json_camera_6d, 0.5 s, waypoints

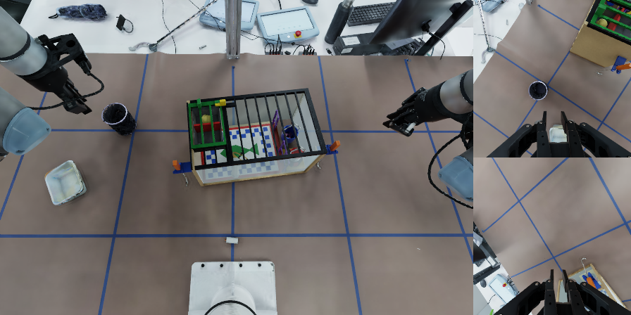R 435 -104 623, -6 11 99, -52 84 -12, 22. L -422 -146 608, -4 29 96, 54 81 -22, 34. Camera 796, 1 -35 -94
{"right": {"position": [0.435, -0.104, 0.623], "rotation": [0.852, 0.524, -0.007, -0.520, 0.845, -0.124], "gripper": 0.022}, "left": {"position": [-0.422, -0.146, 0.608], "rotation": [0.839, -0.510, 0.189, 0.543, 0.811, -0.220], "gripper": 0.034}}

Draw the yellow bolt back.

{"right": {"position": [0.344, -0.107, 0.625], "rotation": [0.286, 0.957, -0.042, -0.956, 0.283, -0.072], "gripper": 0.022}, "left": {"position": [-0.270, -0.154, 0.613], "rotation": [0.931, -0.337, 0.138, 0.363, 0.886, -0.289], "gripper": 0.034}}
